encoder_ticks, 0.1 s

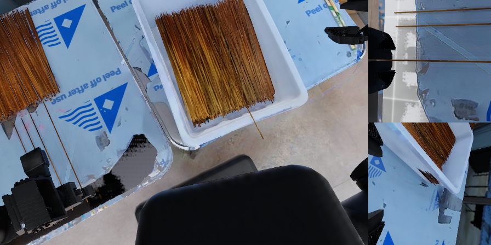R joints 14 -34 -50 -102 -1 35 80, 370 -546 187, 70 40 -59, 48 -88 -4, 82. L joints 106 95 77 -126 138 36 58, 232 305 64, -3 -1 -100, 5 -100 1, 2. Camera 166 13 823, 18 -9 -98, -44 -90 0
2204,1667,1484,889,2034,2447,2954,82,3249,3132,2921,617,3621,2459,2705,2

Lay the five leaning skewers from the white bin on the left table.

2204,1667,1484,889,2034,2447,2954,82,3256,3127,2914,652,3588,2478,2668,0
